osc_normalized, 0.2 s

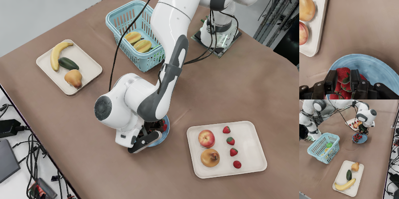R 613 202 68, -39 23 -89, 86 -26 -45, 23. Camera 839 410 966, -31 -34 -89, -74 67 0

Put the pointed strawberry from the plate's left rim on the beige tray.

[0.000, 0.000, 0.000, 0.000, 0.000, 0.000, 1.00]
